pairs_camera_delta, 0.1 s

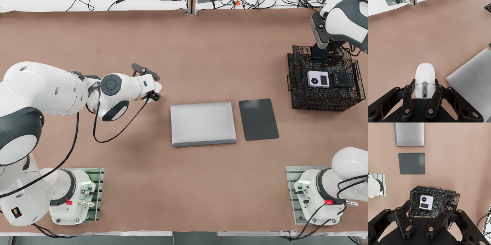R 520 -252 850, 4 35 94, -5 -94 35, 88. L -151 -139 1031, 23 -6 97, 87 47 -18, 58. Camera 1022, -1 -32 -95

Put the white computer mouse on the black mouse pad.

R: position x=+30 y=-29 z=-9 rotation rx=+1.0 ry=-2.1 rz=-0.9 | L: position x=+43 y=-1 z=+4 rotation rx=+1.0 ry=+0.5 rz=+2.4 grip=-41
